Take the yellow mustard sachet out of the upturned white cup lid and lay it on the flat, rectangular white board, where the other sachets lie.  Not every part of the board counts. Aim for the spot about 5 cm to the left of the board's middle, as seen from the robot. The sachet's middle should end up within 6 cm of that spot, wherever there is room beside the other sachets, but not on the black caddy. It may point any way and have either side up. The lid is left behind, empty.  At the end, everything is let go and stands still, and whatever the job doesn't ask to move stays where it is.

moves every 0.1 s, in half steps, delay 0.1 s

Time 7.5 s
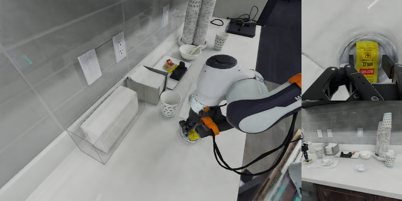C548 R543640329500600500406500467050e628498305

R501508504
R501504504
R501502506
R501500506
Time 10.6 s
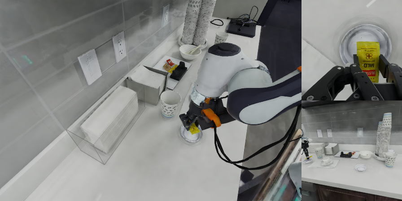C548 R543627334499600501406499465036e634495300

R550378597502484500490
R543410599500486498490
R529436594498486499490
R519454586496486499490
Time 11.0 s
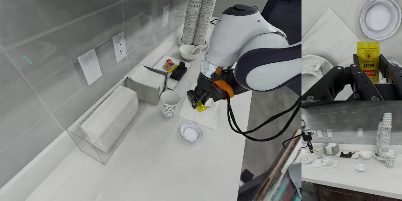C548 R548612352498600505409500459036e642493296

R511472553495490497490
R499478556495490497490
R490482562495490497490
R484482578495488497490
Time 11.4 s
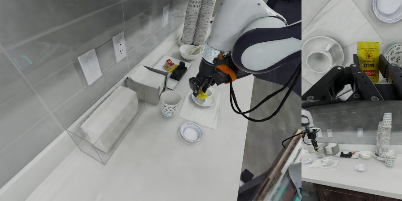C548 R548608362497600505410499456036e641493299

R489486564495490497490
R484490570497490497490
R479490573497488495490
R473488583497486495490
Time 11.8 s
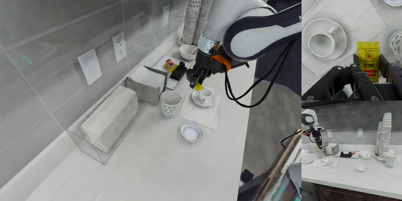C548 R546606372496600505412499453036e637495304

R479490565497488497490
R475492568497490497490
R472494573497488497490
R466492582497488497490
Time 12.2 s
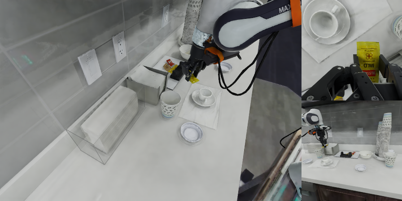C548 R542605383496600506414499450036e633497310

R474494564495490497490
R471496567495490497490
R466498572497488497490
R460496582497486497490
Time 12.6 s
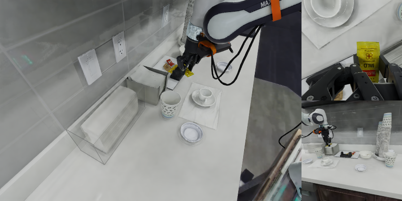C548 R538605393495600506415499447036e628501317

R468498563497488497490
R467502566495490497490
R464504571495488497490
R456502583497488497490
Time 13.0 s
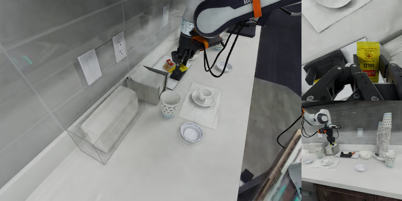C548 R533605403495600507418500443036e623506323

R466502564497490497490
R463506569497490497490
R462510571496488499490
R456510583496486499490
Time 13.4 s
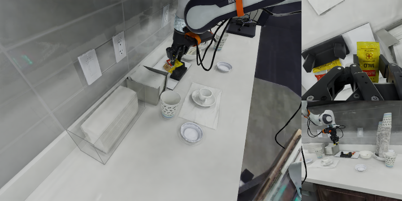C548 R528606412495600507419500441036e619511329

R466508564496488499490
R465520566498490499490
R463532567498488499490
R460540573498488499490
